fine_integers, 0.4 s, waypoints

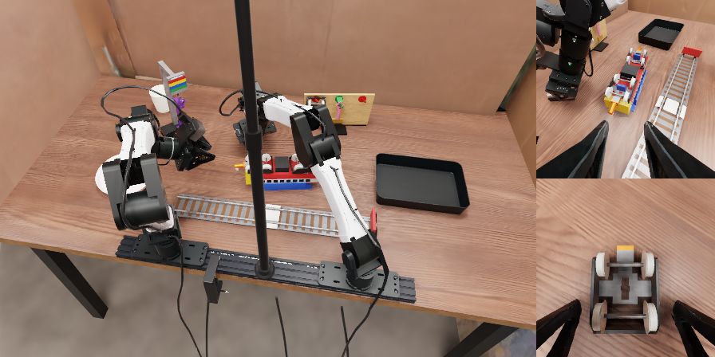R 484 126 31, 41 30 -86, 59 -81 0, 84. L 217 184 194, 46 -76 -45, -86 -51 -1, 32. Camera -472 -96 919, 65 11 -75, 17 -99 0
48378,12638,3140,-27400,-8853,-7536,8410,21743,18431,19361,20101,-11529,12438,3227

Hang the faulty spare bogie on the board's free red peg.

48569,13173,1883,-27399,-8960,-7397,8438,21746,18420,19369,20096,-11536,12444,3229
